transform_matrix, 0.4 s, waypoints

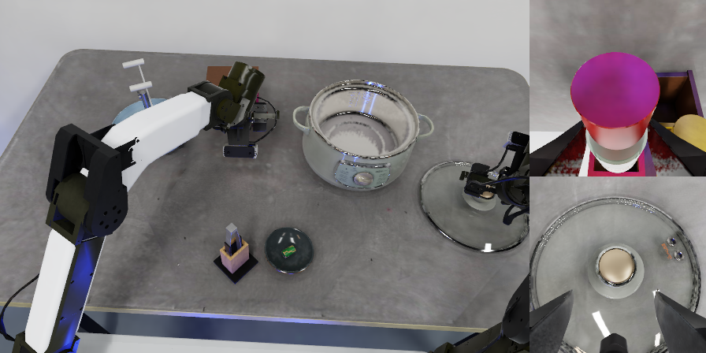R 354 -469 108, 51 -19 -84, -35 -94 0, 63. L 531 39 102, 62 -5 -78, 3 100 -4, 42. Camera -78 -30 726, 58 2 -81, 5 -100 1
right matrix: 0.784 -0.351 0.512 0.354 -0.294 -0.937 -0.191 -0.469 0.546 -0.001 -0.838 0.108; gripper: 0.063
left matrix: -0.781 0.029 0.624 0.531 -0.004 0.999 -0.052 0.039 -0.625 -0.044 -0.779 0.102; gripper: 0.042

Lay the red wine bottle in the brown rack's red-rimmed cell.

right matrix: 0.784 -0.351 0.512 0.353 -0.295 -0.936 -0.191 -0.469 0.546 -0.001 -0.838 0.108; gripper: 0.064
left matrix: -0.781 0.010 0.625 0.530 -0.007 1.000 -0.025 0.039 -0.625 -0.024 -0.781 0.099; gripper: 0.000
